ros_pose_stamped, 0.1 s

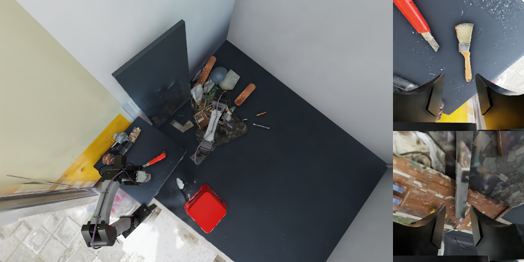R 159 -636 128, -20 -11 -97, -31 95 -4, 45. L 189 115 446, -20 -23 -95, -71 71 -2, 57. Camera -83 -146 1524, 19 -19 -96, -70 -71 0
right_pose: {position: {x: 0.1594, y: -0.6360, z: 0.1278}, orientation: {x: 0.152, y: -0.982, z: 0.038, w: 0.106}}
right_gripper: {position: 0.0445}
left_pose: {position: {x: 0.1893, y: 0.1149, z: 0.4463}, orientation: {x: 0.376, y: -0.914, z: 0.067, w: 0.137}}
left_gripper: {position: 0.0573}

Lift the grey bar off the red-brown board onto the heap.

right_pose: {position: {x: 0.1464, y: -0.6255, z: 0.1228}, orientation: {x: 0.146, y: -0.981, z: 0.011, w: 0.128}}
right_gripper: {position: 0.0438}
left_pose: {position: {x: 0.1789, y: 0.1148, z: 0.4433}, orientation: {x: 0.370, y: -0.913, z: 0.057, w: 0.160}}
left_gripper: {position: 0.0568}
